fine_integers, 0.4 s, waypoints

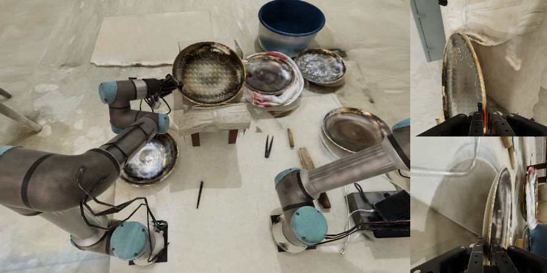R 346 -846 52, 69 48 -55, 45 31 84, 9. L 584 118 326, 48 -76 -44, 3 51 -86, 8. Camera -91 39 1000, 52 -2 -86, -7 -100 -2
34630,-84648,5221,11310,21492,11666,947,58416,11757,32606,-2990,23237,-13350,837

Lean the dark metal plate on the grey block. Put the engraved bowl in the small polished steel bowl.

35898,-81079,15698,10694,21685,11867,24,56970,15687,41166,-3422,23664,-12999,0
